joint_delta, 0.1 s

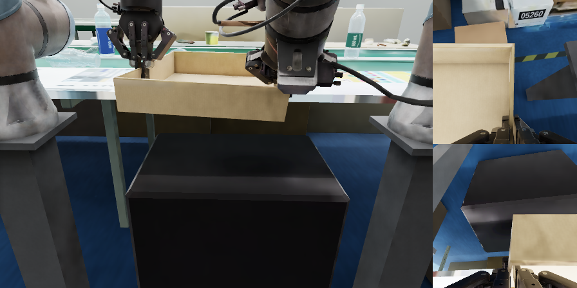R joints 194 -91 138 -115 -132 122, -22 -106 93, 72 -11 -68, 15 99 0, 6. L joints -2 -119 148 -118 -104 -82, 62 154 93, -24 3 -97, 15 99 0, 7. Camera -528 1 217, 91 1 -41, 2 -100 1

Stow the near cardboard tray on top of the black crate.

R511533513463505514494 L485536526432498484493
